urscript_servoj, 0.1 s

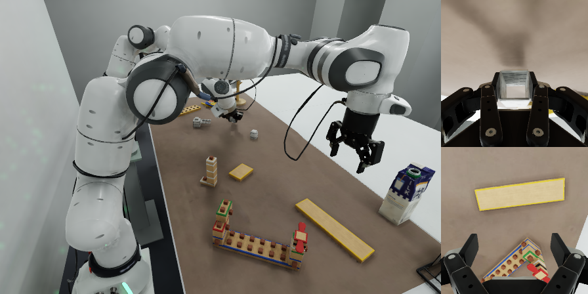R joints -2 19 -9 -80 2 99 -15, 655 -507 252, 0 -1 -100, 9 -100 1, 87. L joints 13 29 -47 -112 72 115 57, 623 261 52, 38 52 -76, -80 60 0, 41. Camera 146 -903 647, 28 80 -53, 95 -33 0
servoj([-0.0428, 0.3377, -0.1487, -1.3984, 0.0338, 1.7344, -0.2609]) # right
rq_move(1) # right
servoj([0.2333, 0.4979, -0.8269, -1.9601, 1.2539, 2.0036, 0.9920]) # left
rq_move(137) # left

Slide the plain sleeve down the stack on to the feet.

servoj([-0.0032, 0.1774, -0.1397, -1.5564, 0.0148, 1.7222, -0.1926]) # right
rq_move(0) # right
servoj([0.2805, 0.4352, -0.9685, -1.9216, 0.9339, 1.9843, 1.1728]) # left
rq_move(253) # left
